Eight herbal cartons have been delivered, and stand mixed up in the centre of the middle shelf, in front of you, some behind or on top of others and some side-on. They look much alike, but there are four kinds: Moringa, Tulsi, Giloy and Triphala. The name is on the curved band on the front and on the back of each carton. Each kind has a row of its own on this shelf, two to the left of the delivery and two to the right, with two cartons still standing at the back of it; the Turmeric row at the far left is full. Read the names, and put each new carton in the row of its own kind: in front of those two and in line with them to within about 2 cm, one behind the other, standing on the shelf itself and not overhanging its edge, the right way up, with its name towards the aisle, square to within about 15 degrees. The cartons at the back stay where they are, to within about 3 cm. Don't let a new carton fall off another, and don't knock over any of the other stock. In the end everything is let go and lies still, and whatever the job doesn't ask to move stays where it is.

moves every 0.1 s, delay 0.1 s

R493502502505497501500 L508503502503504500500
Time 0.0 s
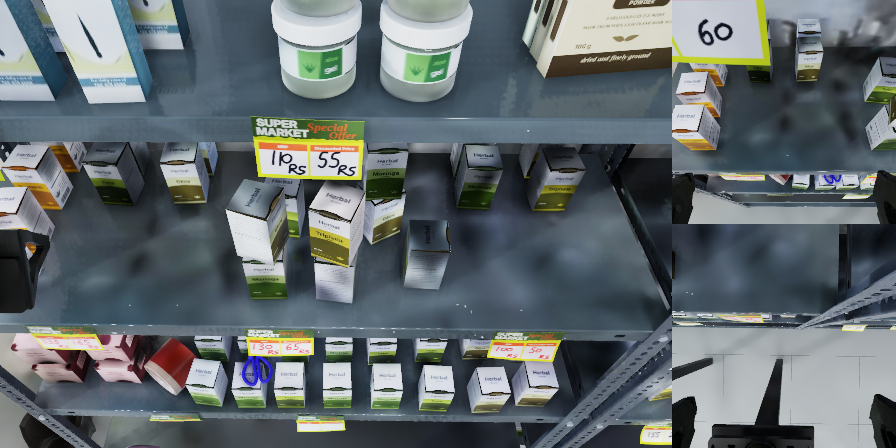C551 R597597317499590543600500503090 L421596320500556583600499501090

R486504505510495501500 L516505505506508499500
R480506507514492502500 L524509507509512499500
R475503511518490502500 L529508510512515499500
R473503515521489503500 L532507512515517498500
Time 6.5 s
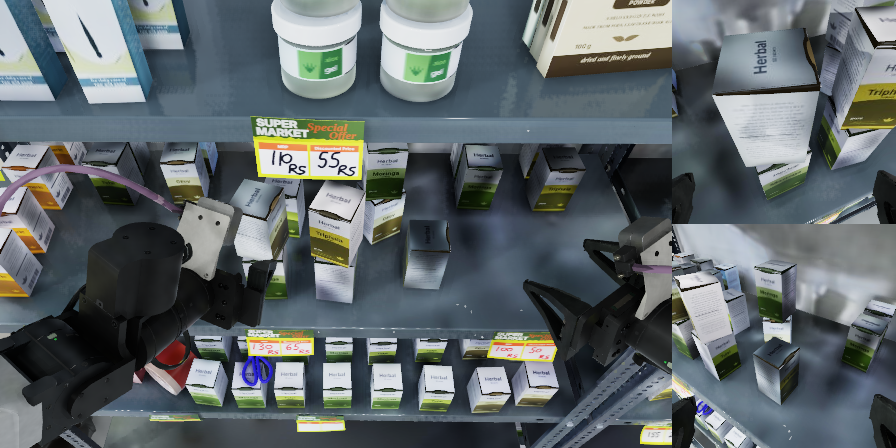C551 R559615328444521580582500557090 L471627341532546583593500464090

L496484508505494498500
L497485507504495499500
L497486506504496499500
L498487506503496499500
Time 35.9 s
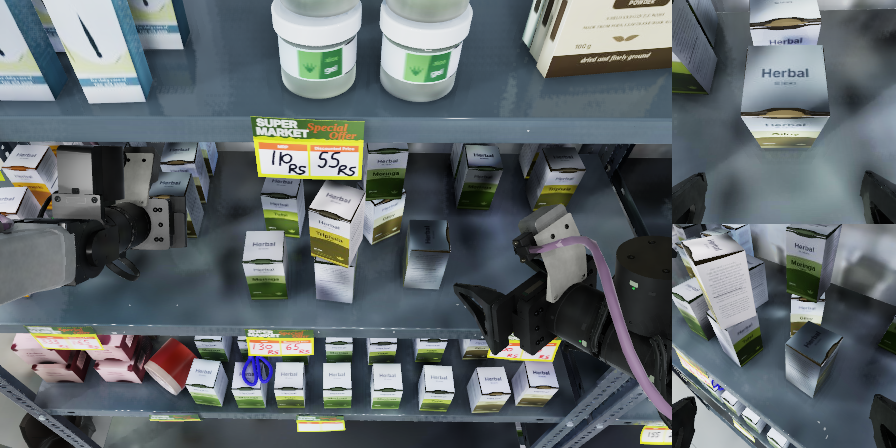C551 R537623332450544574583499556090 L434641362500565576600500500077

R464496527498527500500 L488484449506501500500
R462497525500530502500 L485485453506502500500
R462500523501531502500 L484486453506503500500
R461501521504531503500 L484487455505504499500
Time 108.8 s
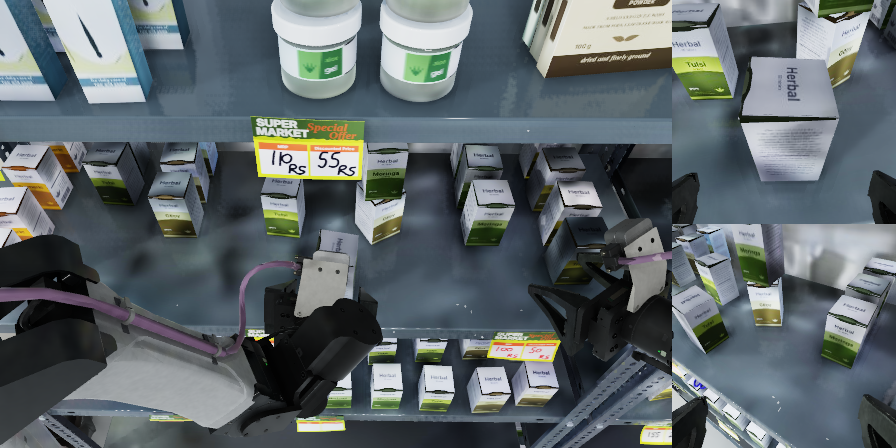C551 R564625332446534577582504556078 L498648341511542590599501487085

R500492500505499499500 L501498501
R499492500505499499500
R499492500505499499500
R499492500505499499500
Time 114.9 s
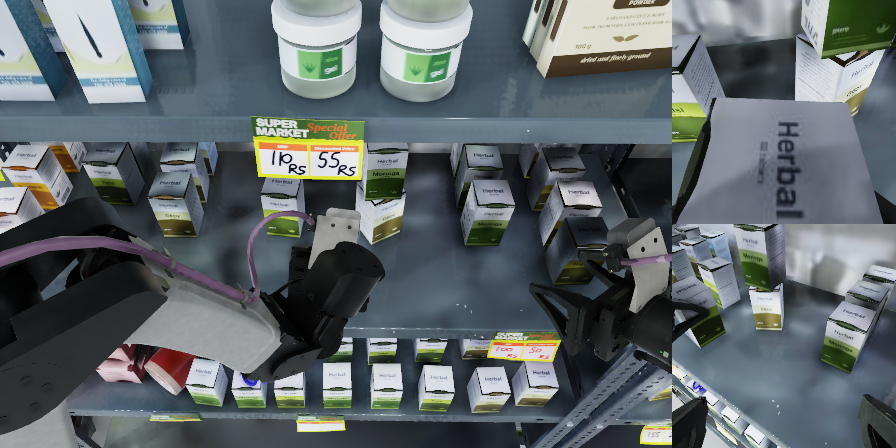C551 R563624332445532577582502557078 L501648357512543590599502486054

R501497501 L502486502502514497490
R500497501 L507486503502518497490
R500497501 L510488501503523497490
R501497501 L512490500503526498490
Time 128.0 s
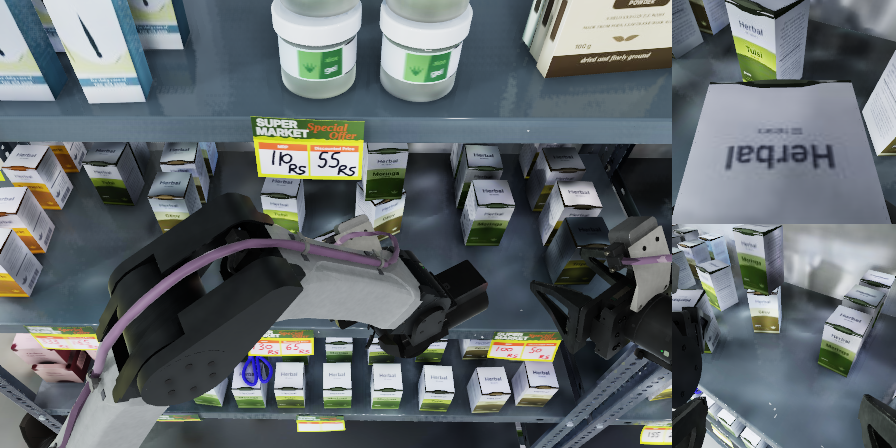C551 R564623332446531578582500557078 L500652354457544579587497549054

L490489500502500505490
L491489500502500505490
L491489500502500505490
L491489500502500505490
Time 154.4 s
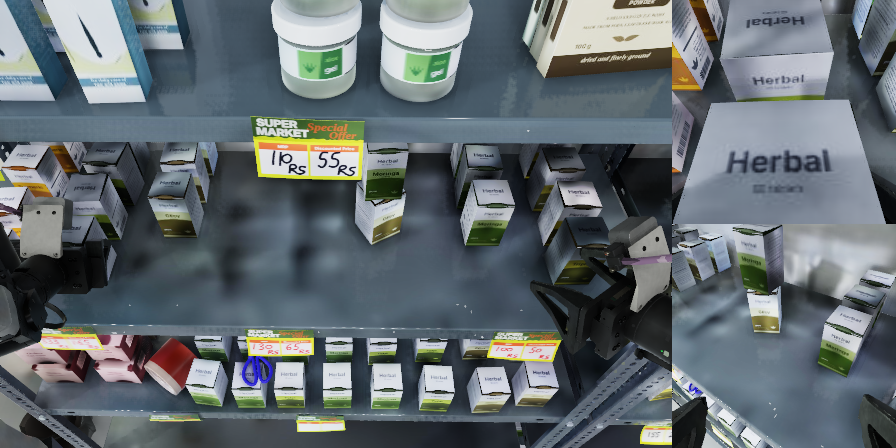C551 R564623332446531578582500557079 L404655364498550587600502501077

L503509501497501497500
L503509501497501497500
R494498509499500499508 L504505489496501497500
R488497518499500499508 L506501477496502496500
R478497529498501498500 L506497468496502496500
R474493538500503497500 L507498464495502496500
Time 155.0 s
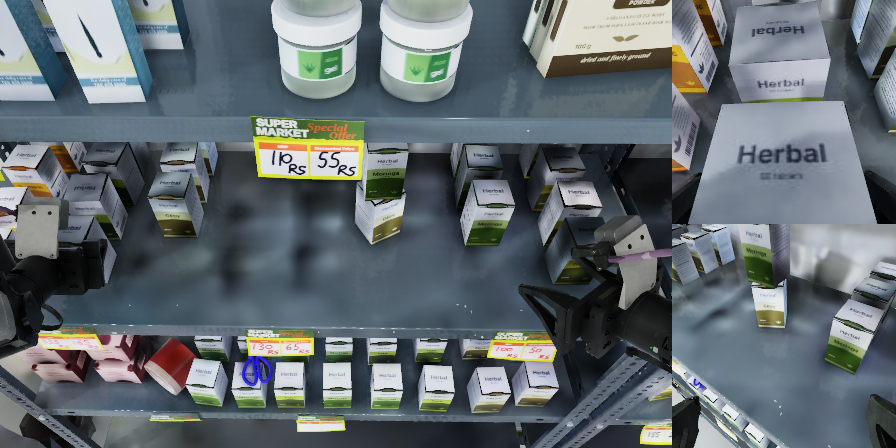C551 R559627334444537574580503560086 L403650360497547588600503502077

R468488546502505497500 L511502466493504495500
R466486552504508498500 L514505466492505494500
R462486555505511499500 L525504467493508494500
R460487556506512501500 L536504467494511493500
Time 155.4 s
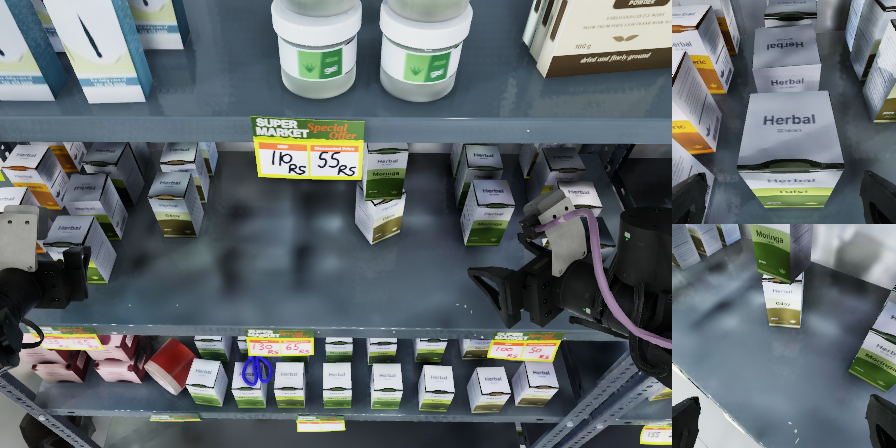C551 R546631345445547570579502561086 L404644352497545589600505501077

R459485556507514502500 L553501469495516493500
R460485556507514503500 L563498471496520493500
R463486551507514504500 L570496473496524492500
R466488546507513504500 L571497473495524491500
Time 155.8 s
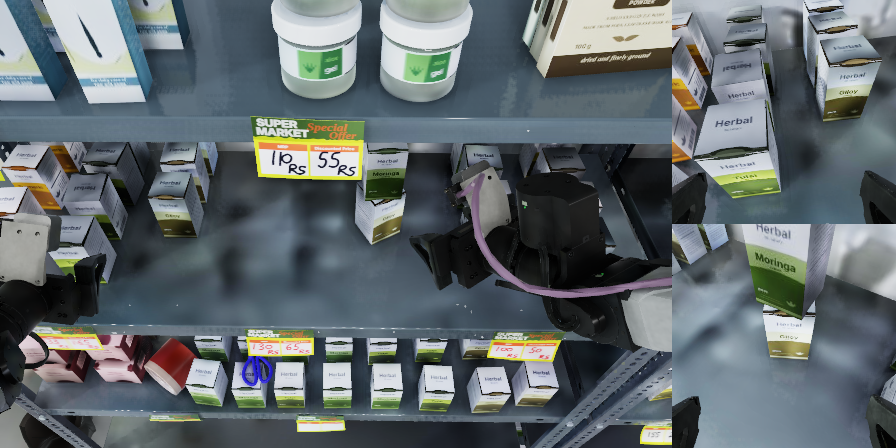C551 R529633361452547574584500554086 L421634345514537592598508482077

R471490537506512503500 L568498473494524490500
R475492532505510503500 L567498472493524489500
R481493525504509503500 L559497473493522490500
R485495521503507502500 L554494475493520491500
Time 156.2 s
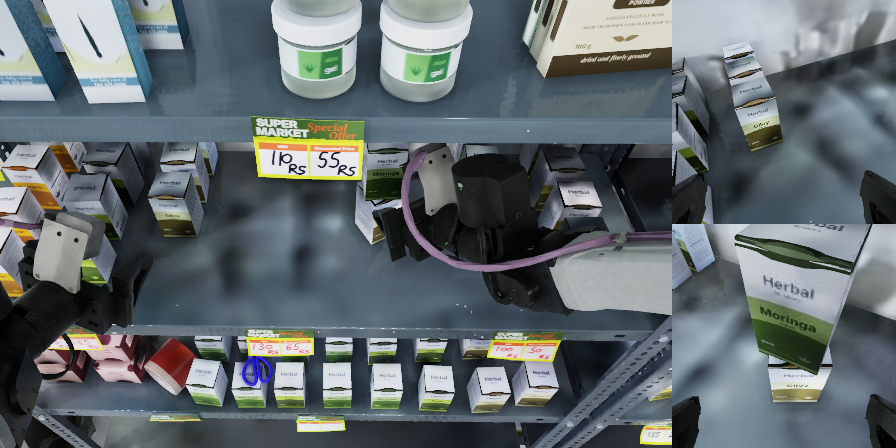C551 R521633368457545578587499549086 L439627340534531589592508461077

R491495514503506502500 L543495479492517492500
R495494509503504502500 L536495482492514493500
R497494506502503502500 L526497486492510495500
R497494505502502502500 L522499488493509496500
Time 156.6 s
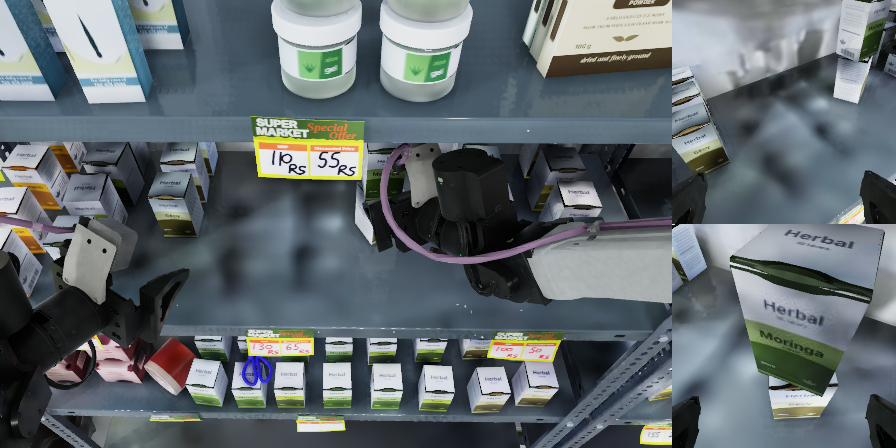C551 R519633370459545580589499546086 L451623335549529582585506447077

R497494505502502502500 L514502492493505497500
R497494505502502502500 L508504495493503497500
R497494505502502502500 L505503497493501497500
R497494505502502502500 L503503498493501497500
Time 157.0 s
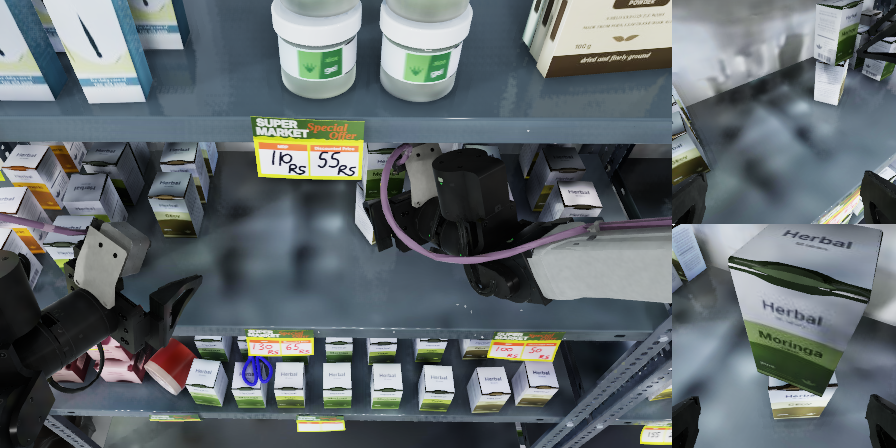C551 R519633370459545580589499546086 L453622333553529580583505444077

R497495505502502502500 L503503498494501498500
R496495504 L503503498494501498500
R497497503 L503503498494501498500
R497498502 L503503498494501498500
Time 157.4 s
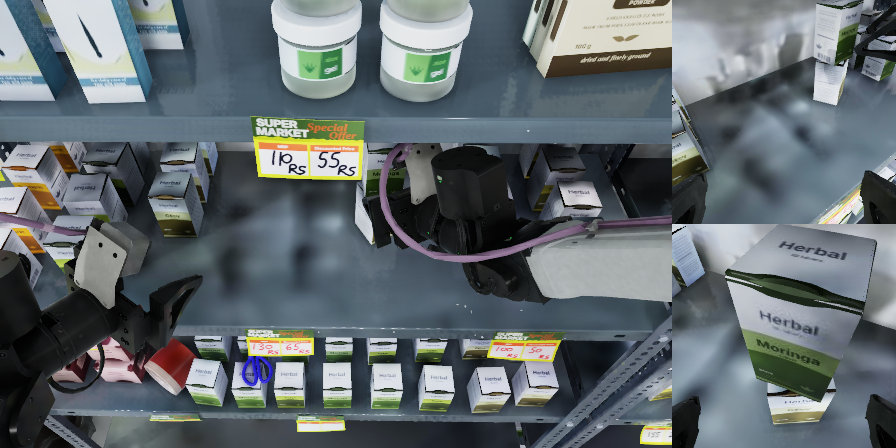C551 R519633371460543581589499545086 L453623333553529580583505444077

R498498502 L503503498494501498500
R498498502 L503503498494501498500
R498498502 L503503499495501498500
R498498502 L502503499496501498500
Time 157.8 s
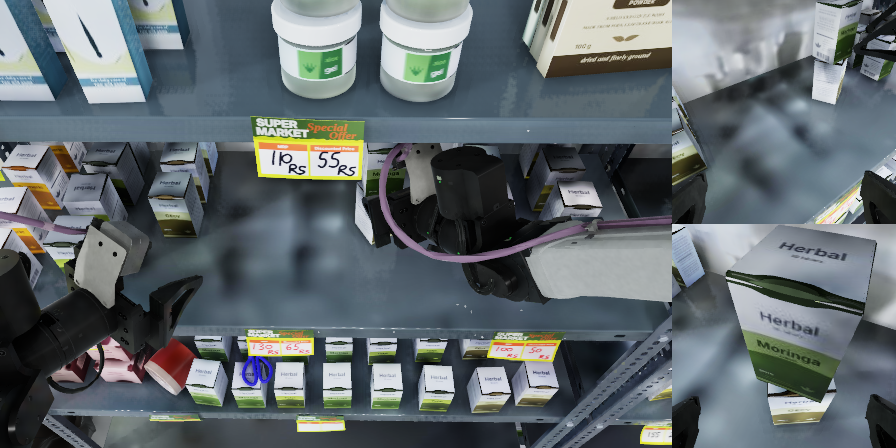C551 R519633371460543581589499545086 L454623333553530579583503444077

R498498502 L502503499497501499500
R498498502 L501501499
R498499501
hold
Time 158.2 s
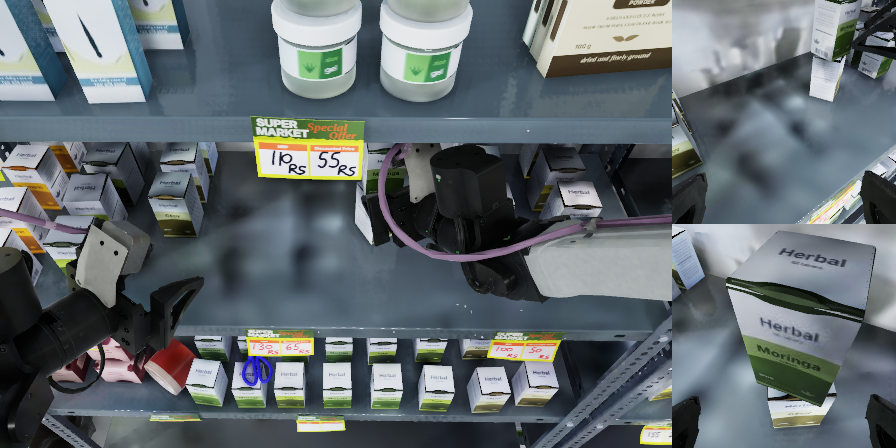C551 R519632372460543581590500544086 L454623333553532579583501444077

hold
hold
hold
hold
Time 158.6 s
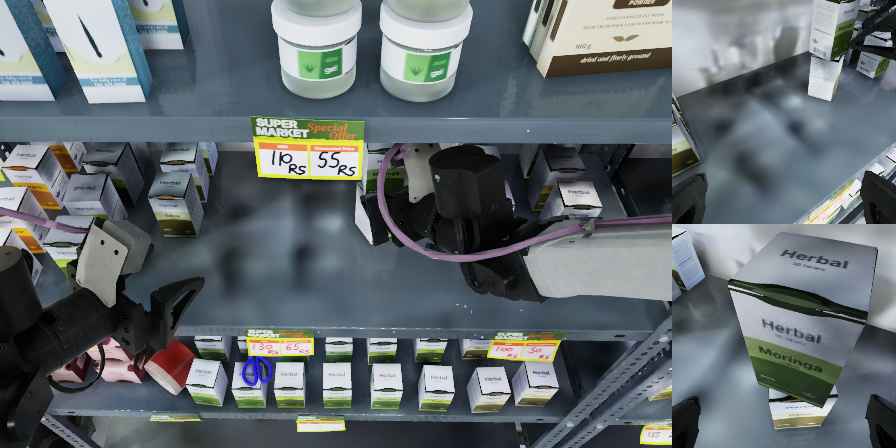C551 R519632372460543581590500544086 L454623333554532578582500443077

hold
hold
hold
R499503504499504499500
R498505507499508498500
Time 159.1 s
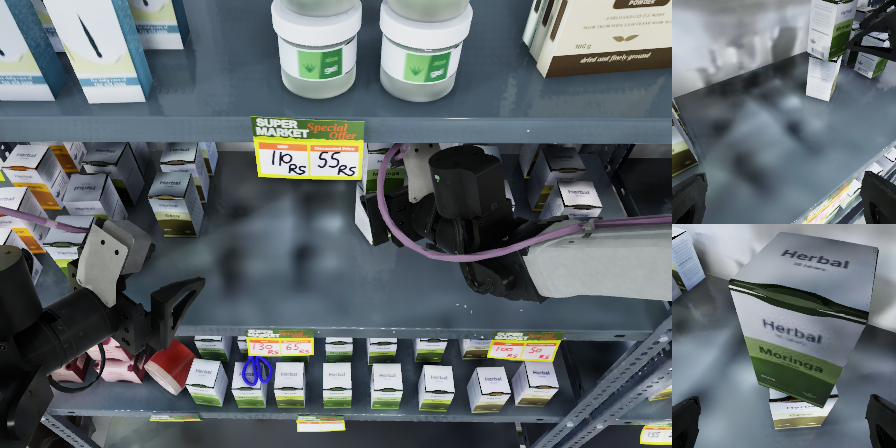C551 R518632373461542582590499543086 L454623333554532578582500443077

R497505511499512498500
R500506513498515498500
R504506515498518498500
R507506517498520498500
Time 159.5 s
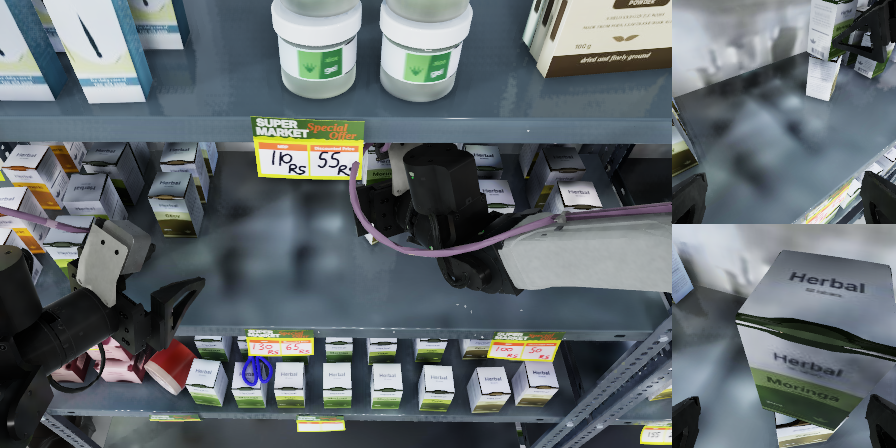C551 R515631377470541586594499534086 L454623333554532578582500443077

R508508517497520498500
R509509515497519497500
R510510513497517497500
R510510511497515497500
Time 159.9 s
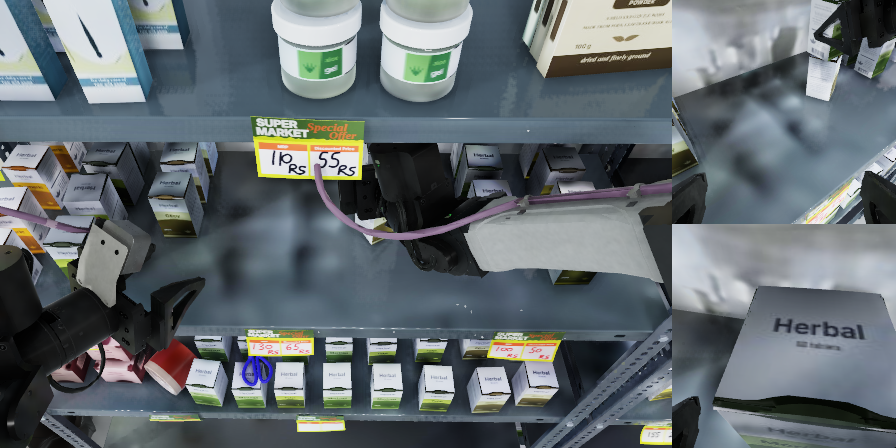C551 R514631383484540590599500517086 L454623333554532578582500443077

R510510509496512497500
R509510508496509497500
R510507504497506497464
R510505501498503497464
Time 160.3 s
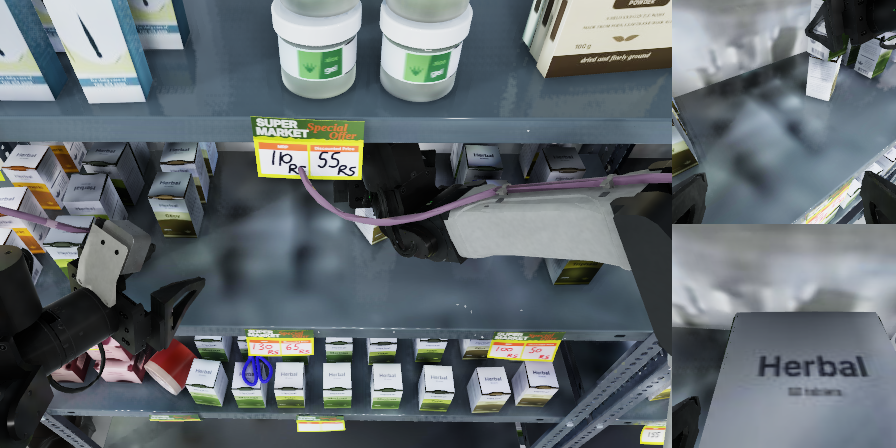C551 R514631387492540591600500508070 L454623333554532578582500443077

R509505499498502497477
R508505499498501498491
R508505499498501498491
R508505499498501498491
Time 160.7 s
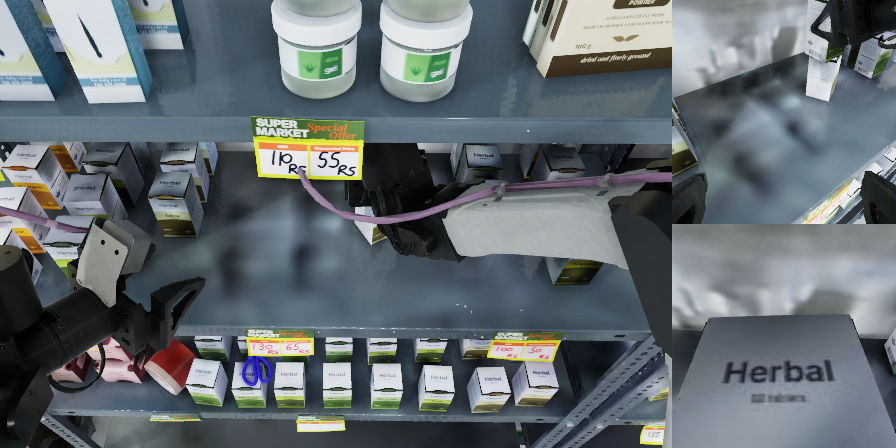C551 R514631387493540591600500508056 L454623333554532578582500443077

R508505499498501498490
R507493498
R505481497500501500490
R505479491
R506478488500502499490
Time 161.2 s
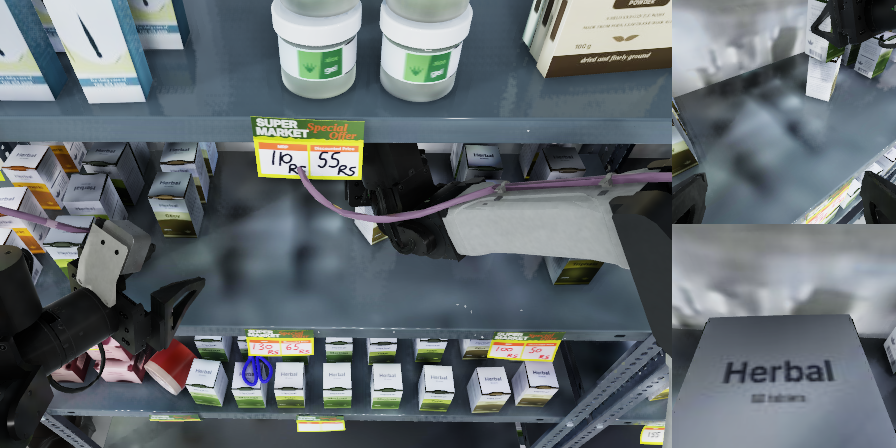C551 R515631386494542591600499507056 L454623333554532578582500443077

R506478489
R505482489
R504487488501501500490
R504489489
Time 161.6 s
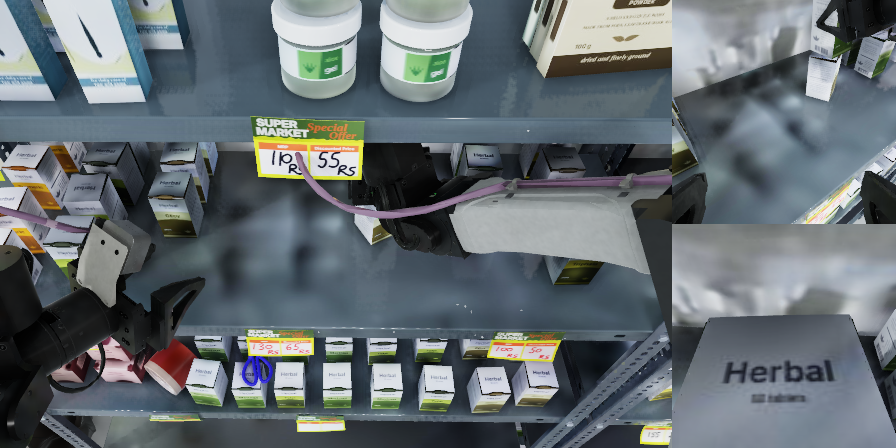C551 R516629384495543590600498507056 L454623333554532578582500443077

R504492493
R502493497501500500490
R502494499
R502494499
